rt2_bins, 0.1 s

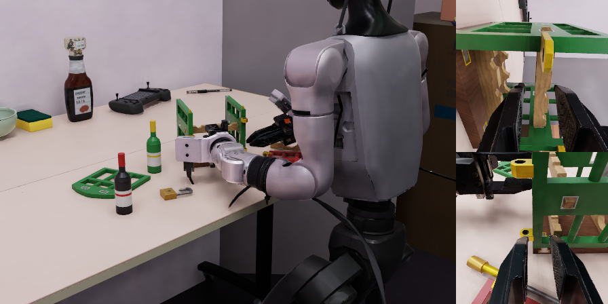R 270 -17 48, 49 83 -28, 86 -51 1, 19. L 318 71 74, 86 -50 -1, 2 0 100, 26. Camera -585 954 466, 66 -68 -32, -72 -69 0

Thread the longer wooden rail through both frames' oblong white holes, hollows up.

0 123 121 129 129 130 122 197 129 127 128 128 128 128 178
